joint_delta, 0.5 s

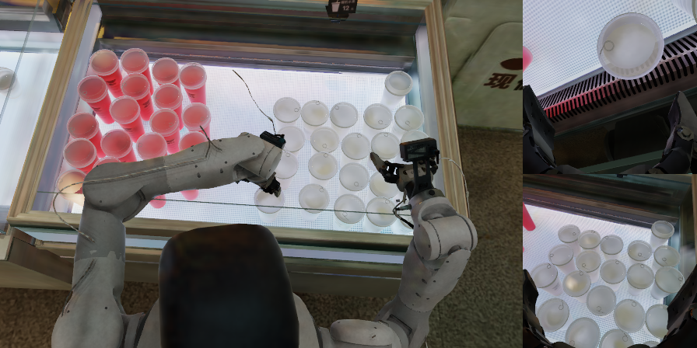R joints -78 -57 120 -130 -36 -8 78, 458 -348 450, 94 24 -25, 25 -97 2, 126. L joints 7 -81 -4 -81 4 45 -82, 425 -29 238, 10 -4 -99, -41 -91 0, 113. Camera -5 -48 1331, 39 1 -92, 6 -100 1

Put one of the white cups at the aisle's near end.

L501425551588441480534501
